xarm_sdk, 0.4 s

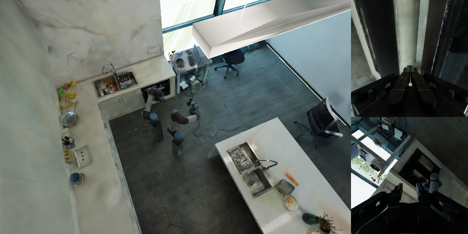R 563 4 595, 32 77 -56, -86 -1 -51, 31. L 601 769 188, 56 55 -62, 28 58 77, 1. Camera -727 -806 2987, 35 29 -89, 64 -77 0
right.set_servo_cartesian([563.5, 3.7, 595.5, -137.7, 41.2, -58.7])
right.set_gripper_position(306)
left.set_servo_cartesian([600.5, 768.8, 188.1, 128.7, 9.7, 142.3])
left.set_gripper_position(11)

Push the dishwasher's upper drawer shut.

right.set_servo_cartesian([563.4, 3.5, 595.7, -137.7, 41.2, -58.7])
right.set_gripper_position(307)
left.set_servo_cartesian([613.5, 798.9, 187.1, 128.6, 9.7, 142.4])
left.set_gripper_position(5)
